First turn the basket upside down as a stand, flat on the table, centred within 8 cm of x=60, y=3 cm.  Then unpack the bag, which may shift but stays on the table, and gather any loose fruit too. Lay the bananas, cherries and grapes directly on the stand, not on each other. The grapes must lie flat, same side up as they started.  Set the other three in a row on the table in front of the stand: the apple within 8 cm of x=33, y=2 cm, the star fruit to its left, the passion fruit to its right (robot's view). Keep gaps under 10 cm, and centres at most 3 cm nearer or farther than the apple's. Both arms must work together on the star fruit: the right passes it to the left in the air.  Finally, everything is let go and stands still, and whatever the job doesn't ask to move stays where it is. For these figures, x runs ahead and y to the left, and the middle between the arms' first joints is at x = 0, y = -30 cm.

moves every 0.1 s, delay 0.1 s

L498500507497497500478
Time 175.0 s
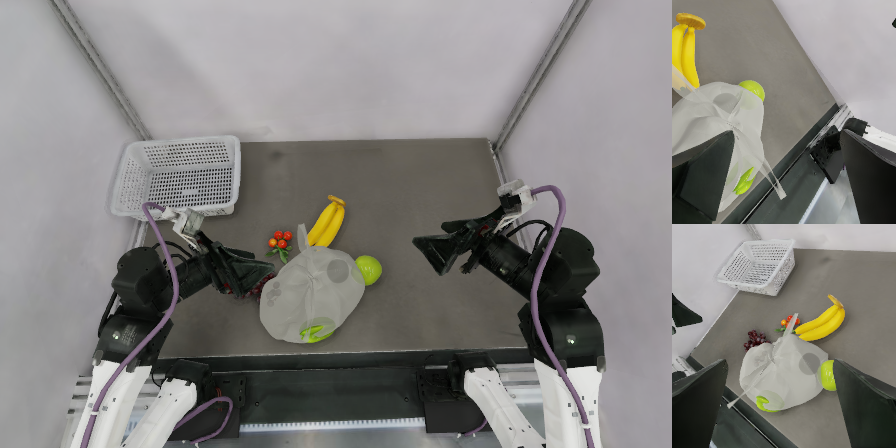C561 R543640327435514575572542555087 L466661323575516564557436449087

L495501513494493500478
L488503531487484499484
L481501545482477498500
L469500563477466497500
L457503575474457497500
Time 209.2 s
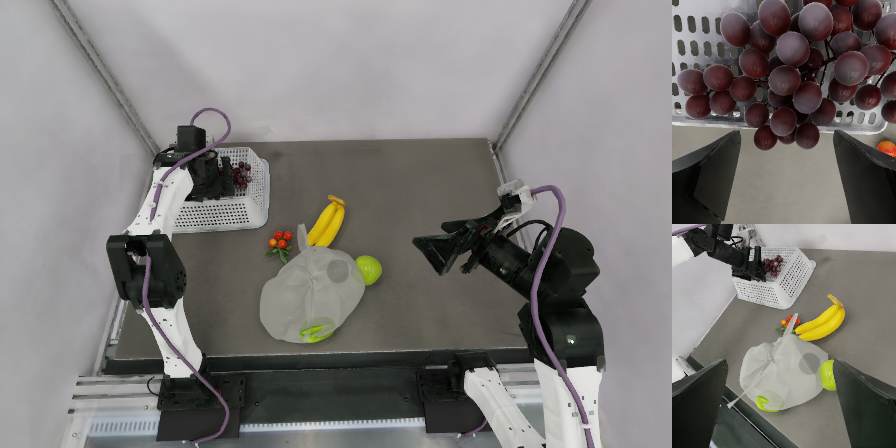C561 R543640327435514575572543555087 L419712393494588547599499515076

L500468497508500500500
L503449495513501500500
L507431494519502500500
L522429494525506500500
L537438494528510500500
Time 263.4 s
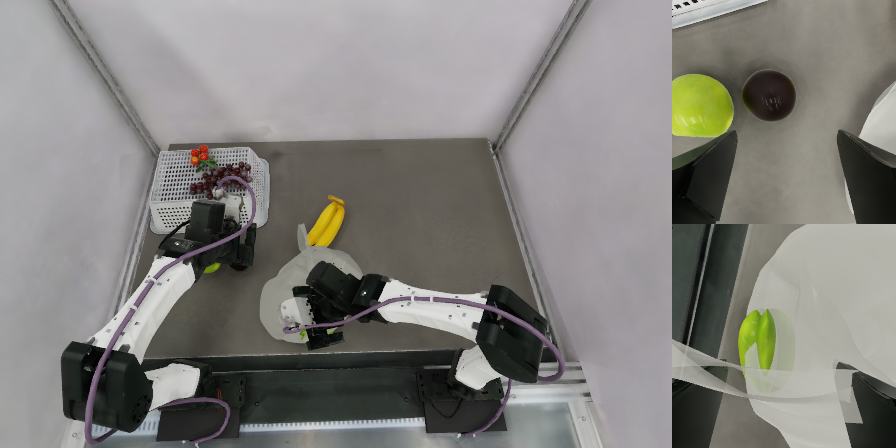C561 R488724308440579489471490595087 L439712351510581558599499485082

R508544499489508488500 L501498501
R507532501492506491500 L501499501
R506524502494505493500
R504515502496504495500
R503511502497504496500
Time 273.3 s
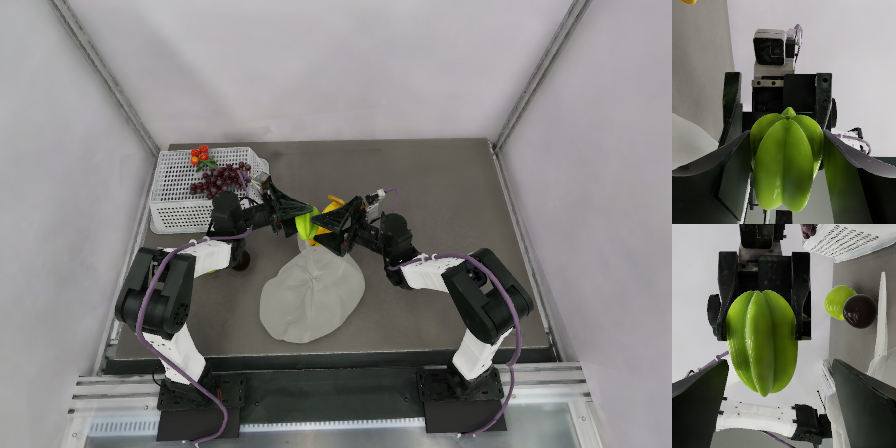C561 R494694359414504551504600498086 L485691368592504539502400505054

R564469510517516488500 L442490530519477517490
R569471519519522482500 L434489539523471523490
R577476522517526475500 L425494545523468532490
R582483523515530471500 L419499548522466538490
R587489517511532467500 L412507541517468544490
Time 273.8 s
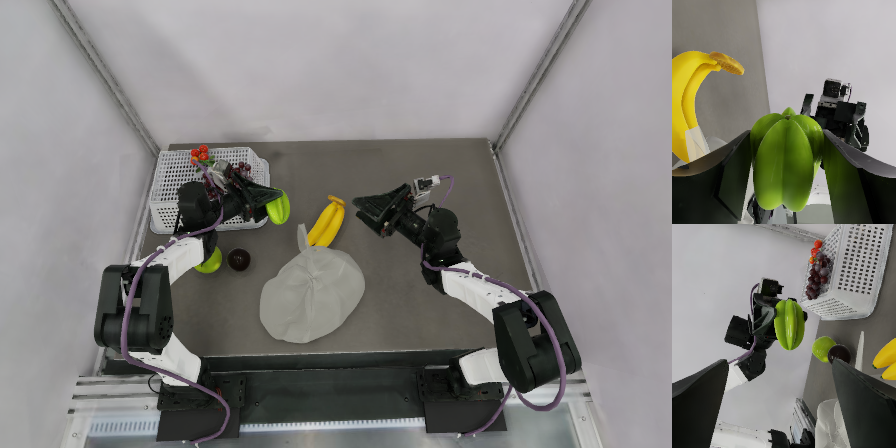C561 R518678366429498570519596522086 L464688379577512563522403491054

R590488512510533466500 L406513531512469547490
R592486500507533464500 L400517516506472551490
R593485491506533463500 L396517505502475553490
R591487477502533461500 L396517490496479554490
R589491468499532461500 L397517479491483555490
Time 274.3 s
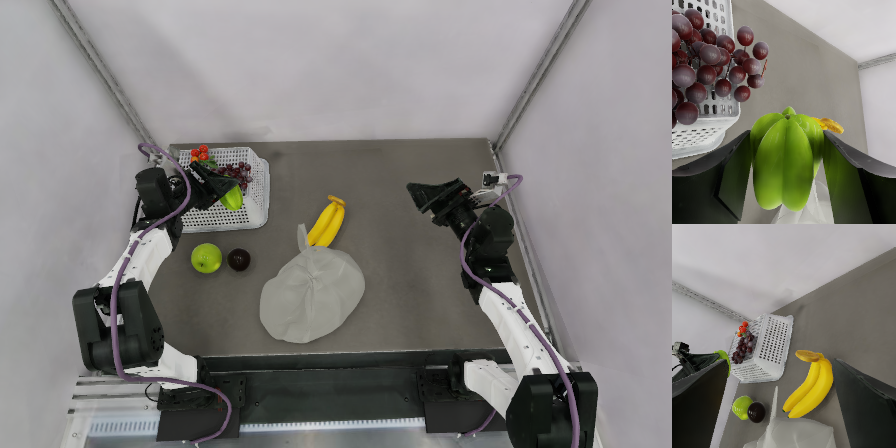C561 R553669369465502594563574522086 L430692389538535585570428499054

R585496456494532461500 L403527467483488551490
R582499447491532461500 L408535460477492548490
R574503437486532462500 L419549454470497541490
R568505430483531463500 L427559451465500535490
R554509431481528468500 L441562453464503527490
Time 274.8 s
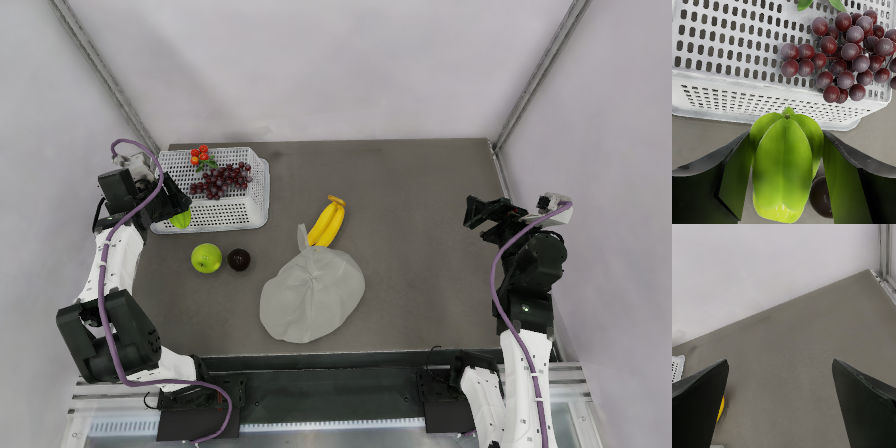C561 R585661354509504600593536490086 L398701379501563577595474520054

R544513435481525473500 L451561454464505521490
R529516450482518481500 L464545460472505515490
R519518462484513488500 L473527469480505512490
R511514476488508494500 L482512480488504509490
R504509485492504497500 L487504488493503507490
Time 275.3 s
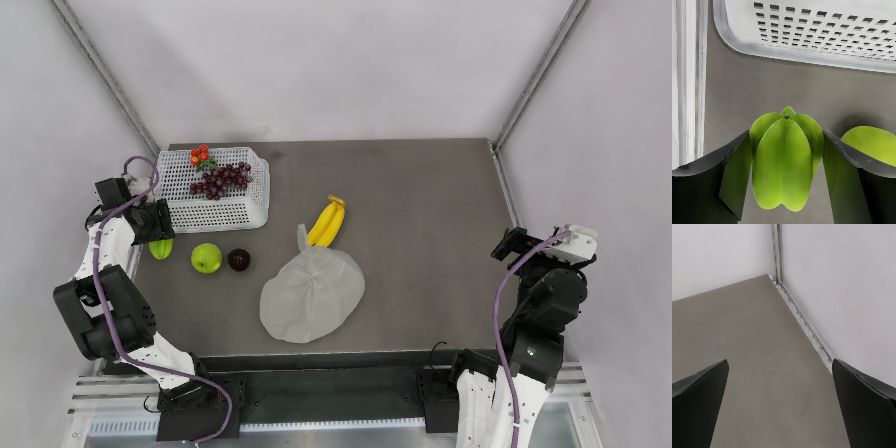C561 R600662335537509592593503462086 L385720366491586551598498520054

R501505490496502500500 L490502493496502505490
R500502492 L492502494497501504490
R499500493 L492502494497500503490
R497499495 L492502495498500503490
R497499495 L493502495498500503490
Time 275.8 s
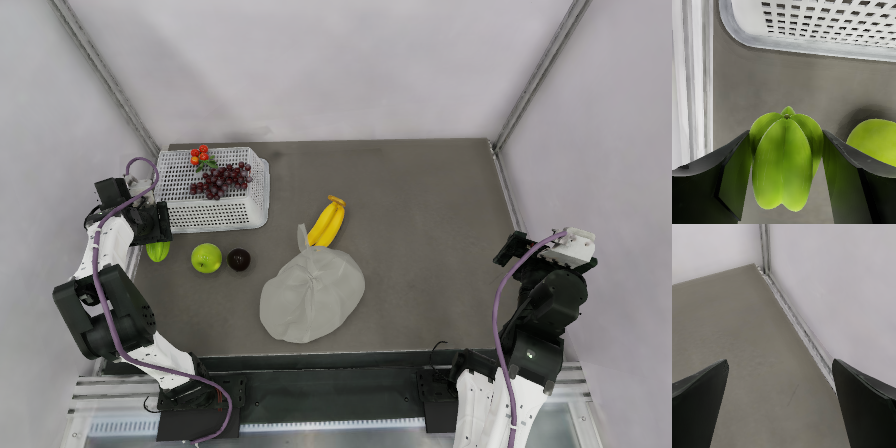C561 R601663333540512591592499460086 L384720365490587549598501518054

R497499495 L492502495498500503490
R498499495 L492502495498499503490
R497499495 L493502495498499503490
R497499495 L492502495498499503490
R497499495 L493502495498499503490
R497499495 L493502496498500503490
R497499495 L493502496498500502490
R497499495 L493502496
R497499495 L493502496
R497499495 L493502496
R497499495 L493502495498500502490
R497499495 L494502496
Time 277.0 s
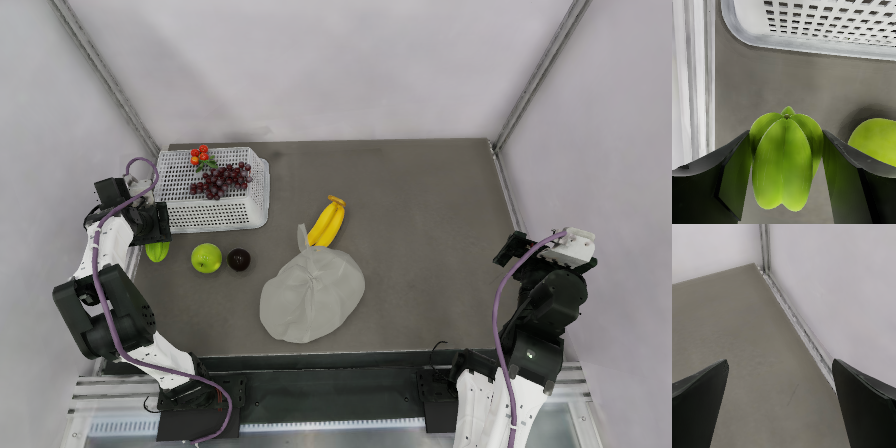C561 R601664333540512591592499460086 L383720364489587548598502518054

R497499495 L496501497
R497499495 L498501498
R497499495 L498501498
R497499496 L498501498
R497499498 L498501498
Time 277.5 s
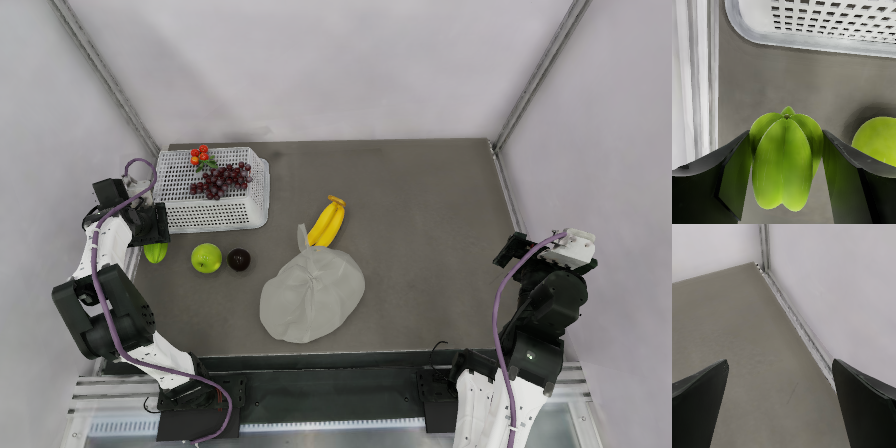C561 R601663332540513591591499460086 L383720364489587548598503518054

R498500499 L498501498
R498500499 L498501499
hold
R498499499
R498499499
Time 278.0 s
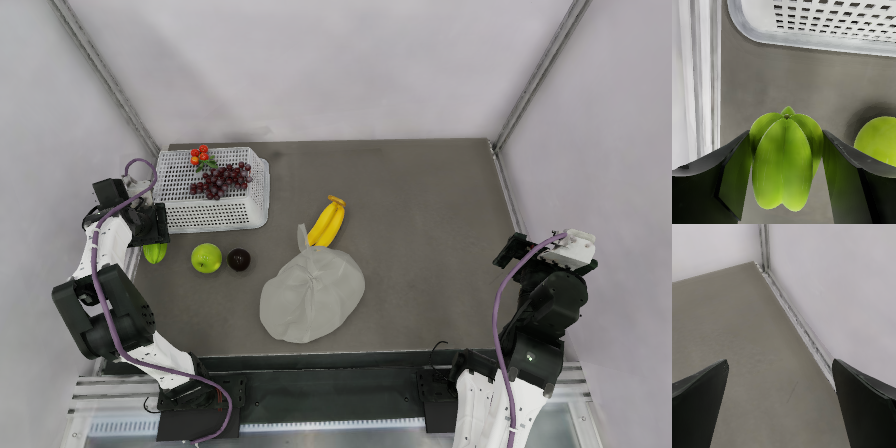C561 R601664332540513591591499460086 L382720363488587547598504518054

R498499499
R498499499 L500504499
R498499499 L500507499498499500490
R498499500 L501516498496499499490
R498499500 L501525497493499498490
R498499499 L502532495491500496490
L503535494491500496490
L504531494492500496490
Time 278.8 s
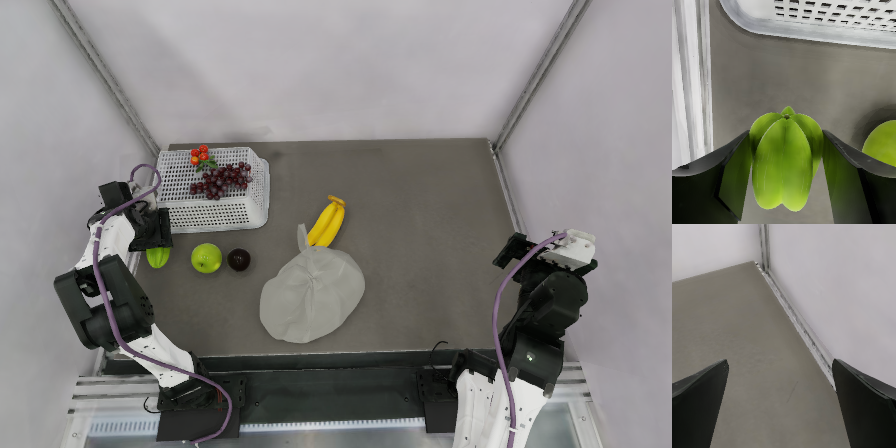C561 R601664332540513591591499460086 L382728362490591540598503518054

R498499500 L504526495493500497490
R498499500 L503519496495500498490
R498499499 L503514497496500498490
R499499499 L502508498
L502504499
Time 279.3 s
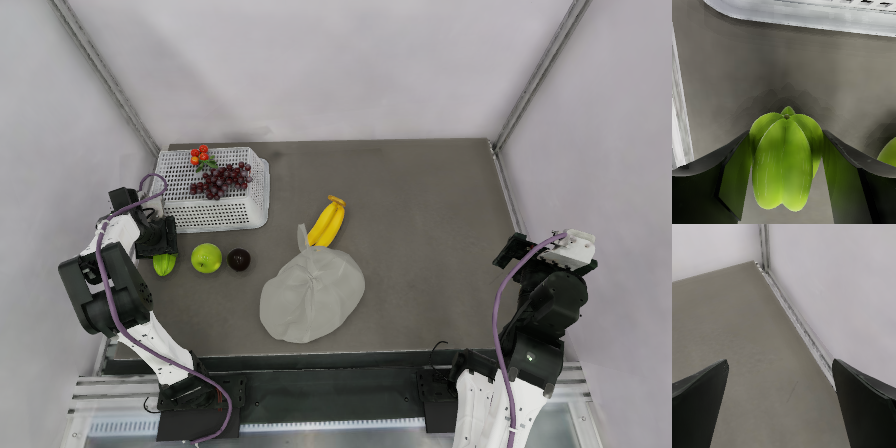C561 R601664332540513591591499460086 L383737360494595532598500518054

L502501500500500500522
L501501500500500500522
L502501500500500500521
hold
hold
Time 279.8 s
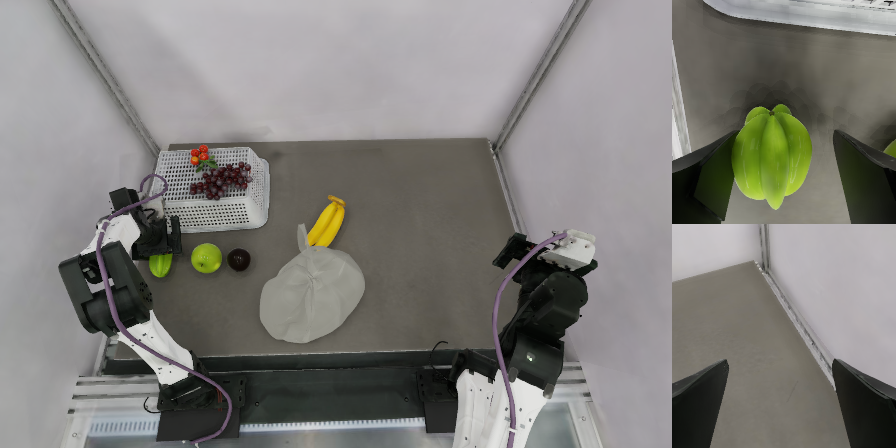C561 R601664332540513591591499460086 L383738360494595531598501518075

hold
hold
L502497501501500500500
L502494502502500500500
L500482504506500502500
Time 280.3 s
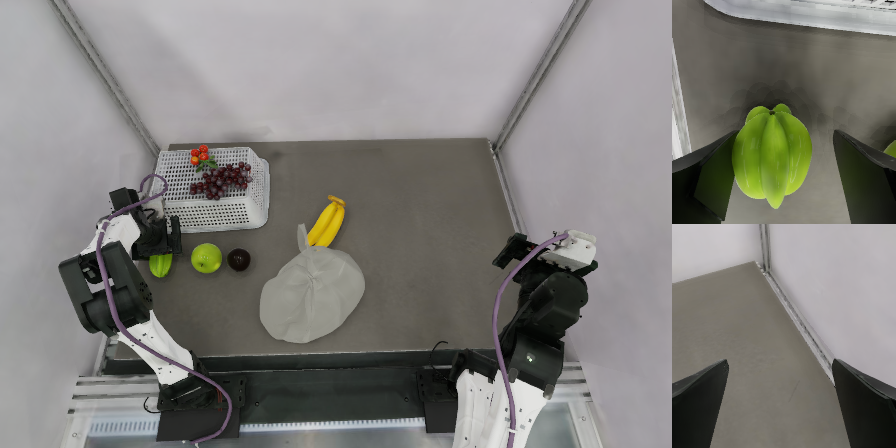C561 R600663331540513591591500460086 L383738360494595531598501518075

L499469507509500503500
L500448511515501505500
L501429515521501508500
L511416521525503509511
L522414525527505509511
L541424532526508507508
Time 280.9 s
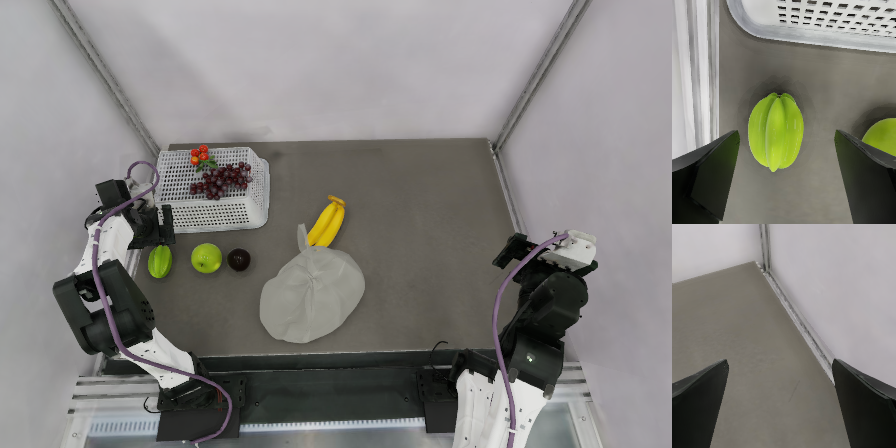C561 R600663331540513591591500460086 L383717364486586550598506517086

L555433538524510505500
L567445541522511502500
L573452542521511500500
L578461540520511498500
L582466537518511496500
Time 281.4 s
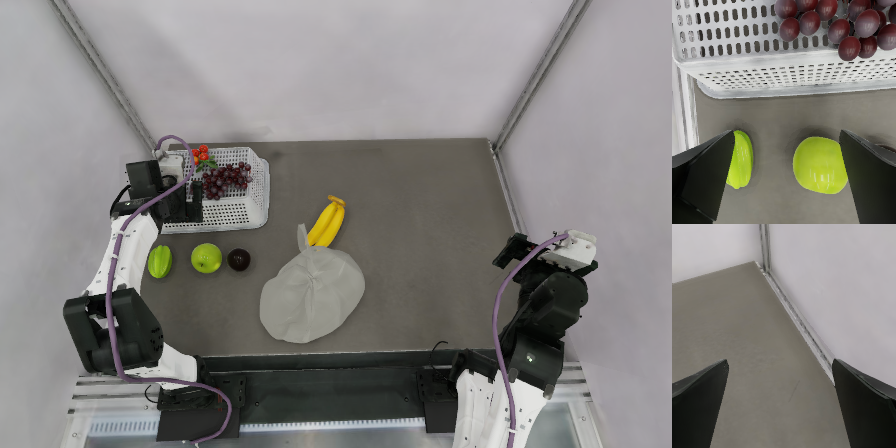C561 R601663331540513591591500459086 L406703377493574566600509501086

L586470533517511494500
L590473531516510493500
L593480525514510492500
L596486519512510491500
L597491511510510490500
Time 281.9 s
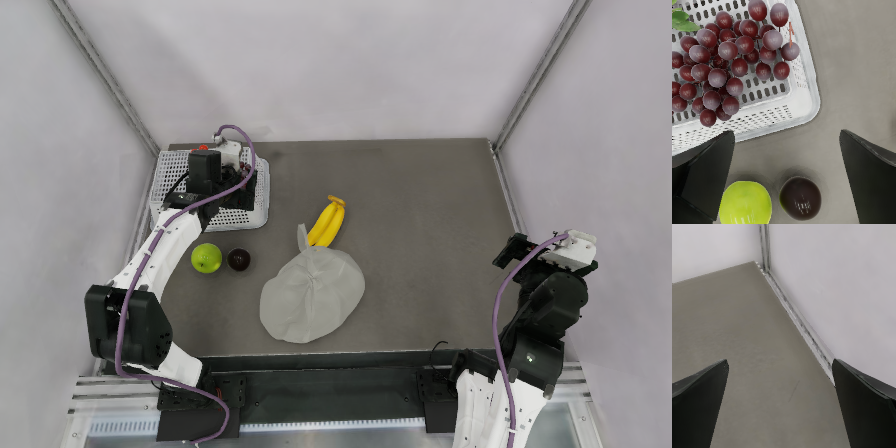C561 R601663331540513591591500459086 L445698386513564576598505479086

L596493506510510490500
L594500501507509490500
L591508497505509491500
L580513495503507492500
L569515494502506493500
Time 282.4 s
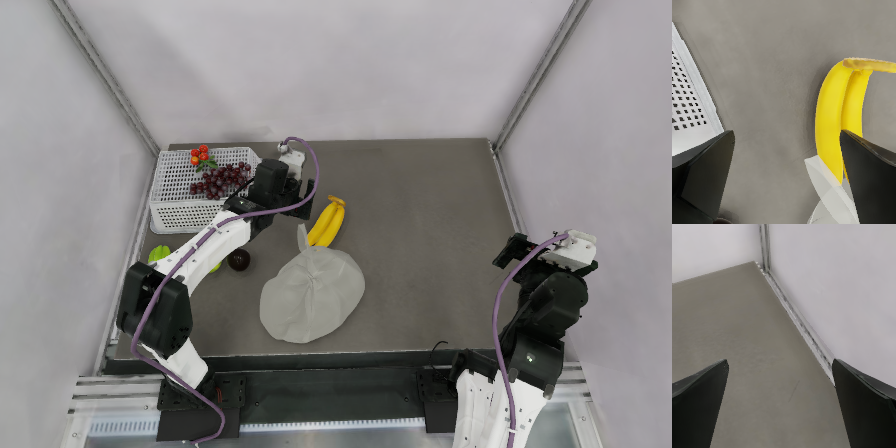C561 R601663331540513591591500459086 L478703384529562573593500463086

L549509496502503494500
L536501500503501494500
L521492505505499494500
L513486507505498494500
L509486508505497494500
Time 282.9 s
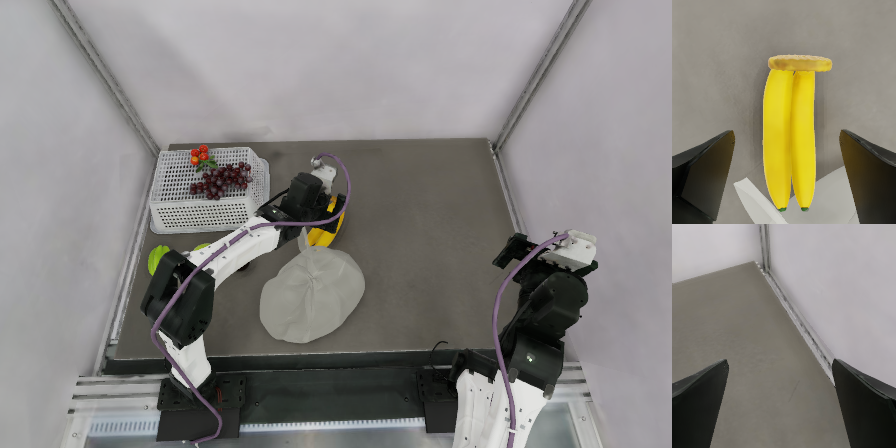C561 R601663331540513591591500459086 L493711381535563570590498457086

L508487506504498495500
L508487506504498495500
L508488505504499495500
L508488505504499495500
L508488505504499496500
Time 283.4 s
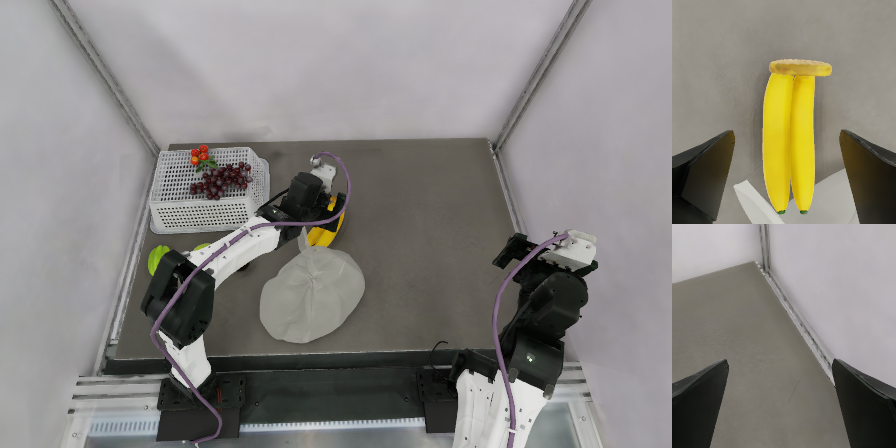C561 R601663331540513591591500459086 L494710381535562570591498458086

L507489505504499496500
L507489505504499496500
L507489505503499496500
L507489504503499496500
L507489504503499496500
L507490504503499496500
L507490504503499496500
L507490504503499496500
L507490504503499496500
L507490504503499496500
L507490504503499496500
L506491503503499497500
L504494502
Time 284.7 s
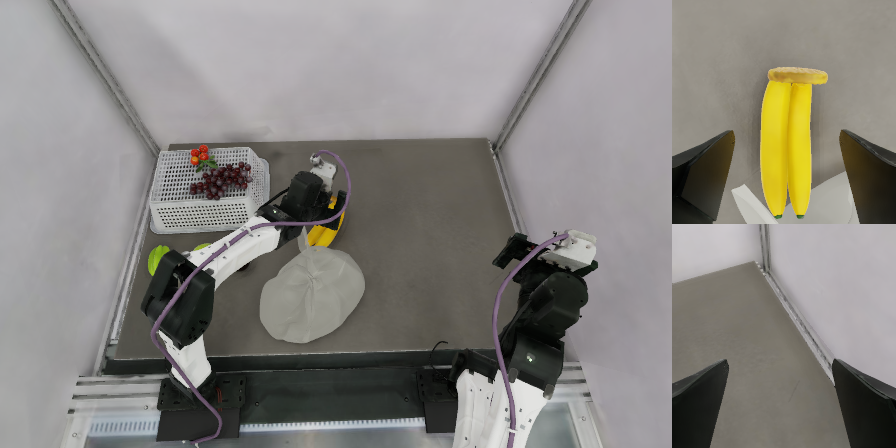C561 R601663331540513591591500459086 L495708382536560572591496458086

L502496501
L501497501
L500498501
L500498501
L500503500500500501500
L500507500499501502500
L500520499497501504500
L500531497495502506500
L499546495493503509500
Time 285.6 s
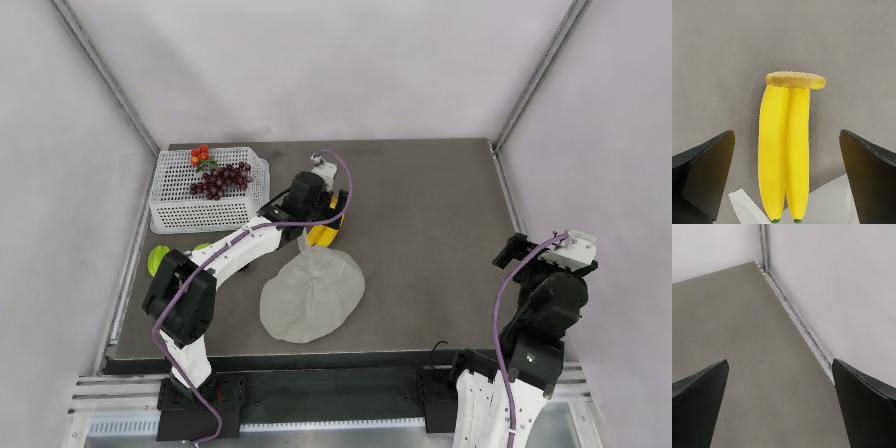C561 R601663331540513591591500459086 L495711383535561571591496459086

L498554493492503510500
L497557491491504511500
L495557490491504511500
L494550489492503510500
L493543490493503509500
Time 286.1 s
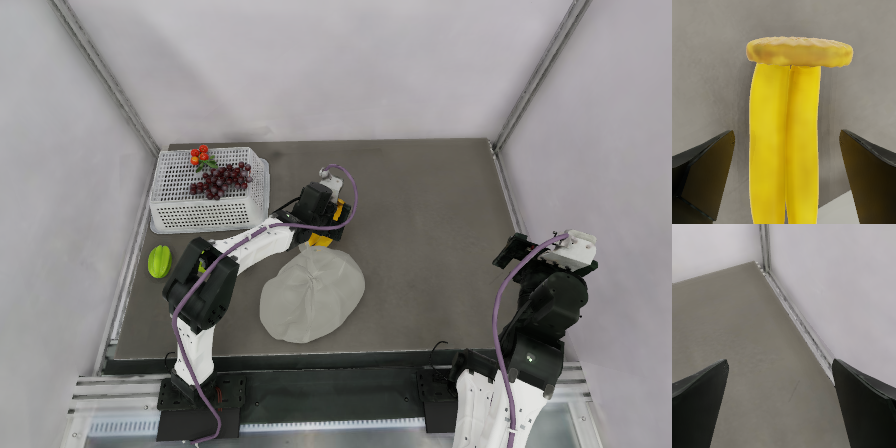C561 R601663331540513591591500459086 L495730381530572563590500457086

L494532491495503507500
L494525491496502506500
L494518493497502505500
L495514493498502504500
L495512494498502504460
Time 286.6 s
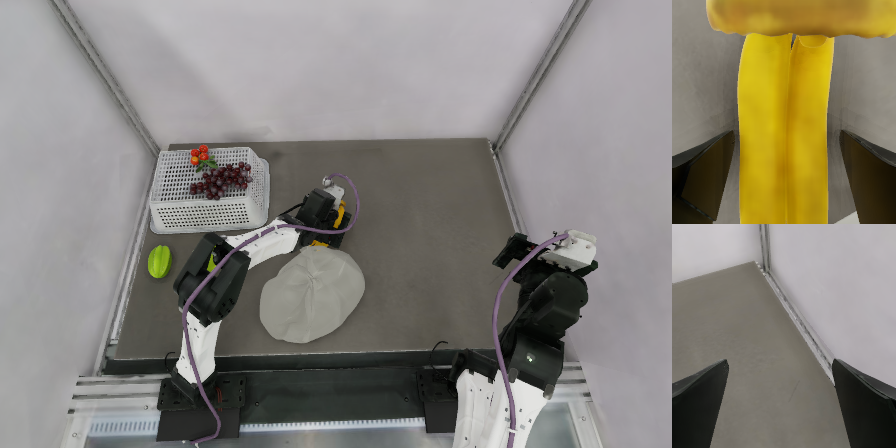C561 R601663331540513591591500459086 L495736380528575560590501457086

L495511494498502503460
L495511493498502504460
L495511493498502503460
L495510493498502503460
L495511493498502503460
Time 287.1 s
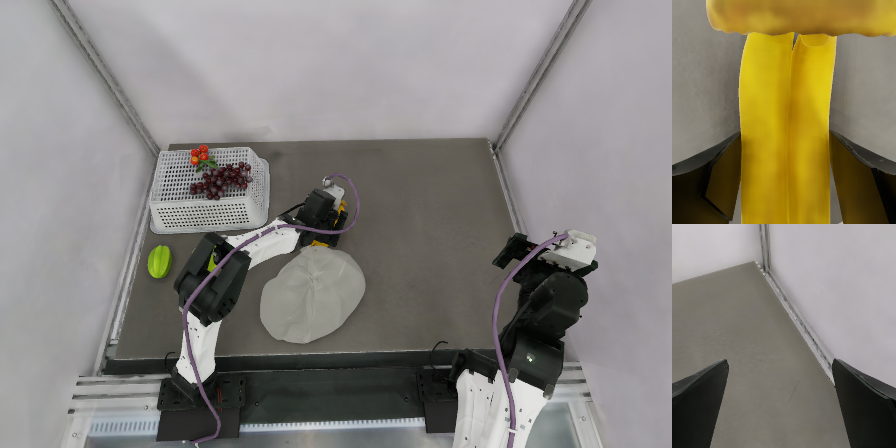C561 R601663331540513591591500459086 L495737380528575560590501457065

L496508493498502503490
L496505493499502502490
L498494491500502501490
L500484490502502499490
L501465489505502496490
L501447488508502494490
L499433489511502492490
L498427491512502491490
L496442491509501493490
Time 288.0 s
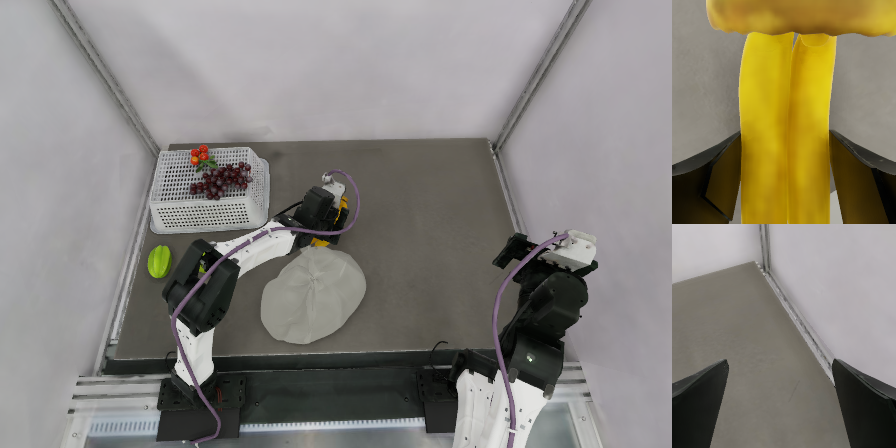C561 R601663331540513591591500459086 L497721378533567566589500455065

L494461490506501495490
L494483490
L494496490
L495499491
L495498491
